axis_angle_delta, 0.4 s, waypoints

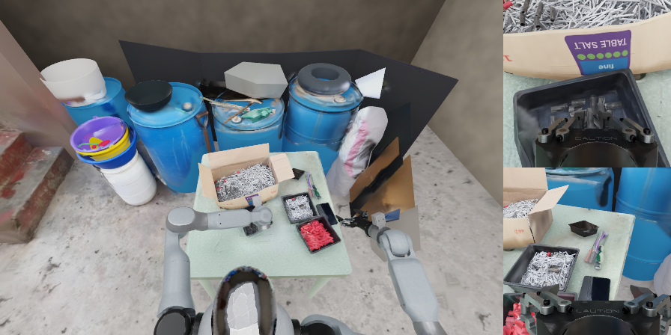R 541 -444 192, 76 30 -58, 39 -92 3, 101. L 595 13 30, 50 15 -85, 29 -96 0, 22. Camera -58 -20 1184, 66 4 -75, 6 -100 0

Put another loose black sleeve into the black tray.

left position: 2.8 3.0 11.8; rotation: -0.47 0.16 0.87 0.1; gripper: 2.3
